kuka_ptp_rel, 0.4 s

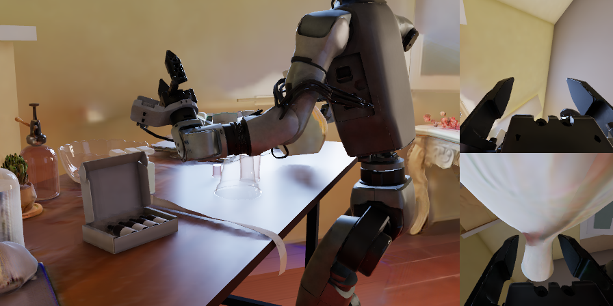R joints -1 -85 50 -6 -91 55 -50, 203 -178 184, 58 82 -5, -78 56 27, 58. L joints -23 30 42 32 -97 77 -58, 275 251 254, 60 -30 74, -60 45 66, 81. Camera -380 1044 308, 53 -82 -21, -84 -54 1

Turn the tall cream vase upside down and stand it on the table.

R: PTP_REL {A1 1.21, A2 -4.63, A3 0.19, A4 -7.30, A5 13.19, A6 -10.29, A7 -3.57}
R: GRIP(16.7)
L: GRIP(81.8)
